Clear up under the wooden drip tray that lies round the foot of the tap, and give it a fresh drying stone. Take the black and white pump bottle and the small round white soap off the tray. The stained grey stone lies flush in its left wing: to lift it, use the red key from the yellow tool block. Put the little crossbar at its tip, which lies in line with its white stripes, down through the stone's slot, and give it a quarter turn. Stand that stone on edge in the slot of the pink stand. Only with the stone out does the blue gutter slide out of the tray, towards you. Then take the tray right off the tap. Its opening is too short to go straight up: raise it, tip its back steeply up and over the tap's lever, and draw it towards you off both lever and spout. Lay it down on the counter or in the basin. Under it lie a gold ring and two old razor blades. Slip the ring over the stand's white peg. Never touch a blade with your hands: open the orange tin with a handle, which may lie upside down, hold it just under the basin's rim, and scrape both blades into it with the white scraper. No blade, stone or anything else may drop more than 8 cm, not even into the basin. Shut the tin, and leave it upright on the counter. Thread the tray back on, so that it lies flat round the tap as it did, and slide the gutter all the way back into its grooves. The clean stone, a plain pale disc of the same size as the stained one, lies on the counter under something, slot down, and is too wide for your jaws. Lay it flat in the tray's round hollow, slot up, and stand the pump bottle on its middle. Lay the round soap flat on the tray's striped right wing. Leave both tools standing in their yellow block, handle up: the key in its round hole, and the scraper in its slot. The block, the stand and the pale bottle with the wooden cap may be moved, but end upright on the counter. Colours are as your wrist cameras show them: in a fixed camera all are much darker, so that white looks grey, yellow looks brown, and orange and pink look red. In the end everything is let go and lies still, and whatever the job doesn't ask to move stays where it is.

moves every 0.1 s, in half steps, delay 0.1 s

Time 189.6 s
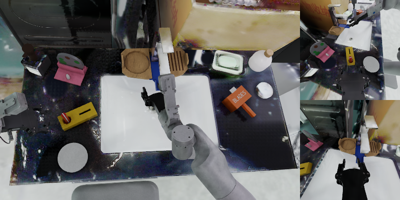C569 R528698332478551583596498526049e598678220 L447689300572562531539500408031e373618211

R520518499500510502507
R524516501500512502507
R524520499500512502500
R518516500500510502500
R516516498498508500500
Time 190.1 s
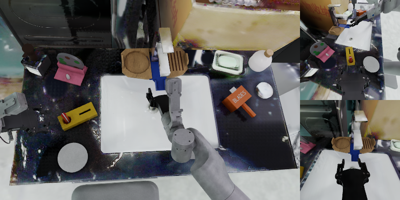C569 R533701332485550585598500518055e597679217 L447689300572562531539500408031e373618211

R514510500500508500500
R514510500500508500500e488508487
R512512498500506502500
R512514498500506502500
R508510499
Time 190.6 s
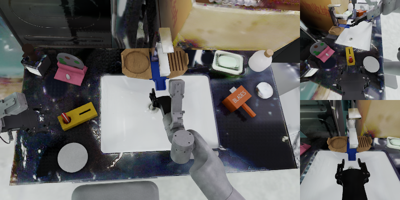C569 R537702332489550586599500513055e595680215 L447689300572562531539500408031e373618211

R504506498
R502504498
R502504500
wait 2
R500512514
R500518528498504500500
R497514525
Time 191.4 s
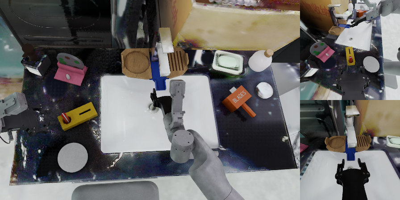C569 R538705335491550586599500511055e594680216 L447689300572562531539500408031e373618211

R495510521
R494512519
R496510519
R496506515
R498506512
